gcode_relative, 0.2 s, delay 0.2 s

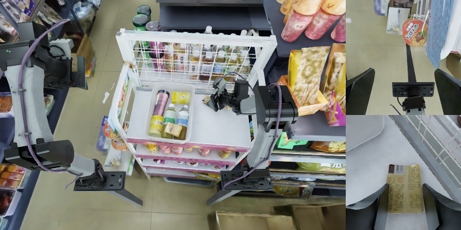R 404 -197 22, 55 69 -46, 78 -63 -1, 47. L 274 352 331, 48 0 -88, -2 -100 -1, 87. Camera -158 -13 898, 48 1 -88, 0 -100 -2

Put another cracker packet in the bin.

T1 G91 G1 X-6.8 Y-5.9 Z16.6 A-1.5 B3.9 C-6.5 S42.3
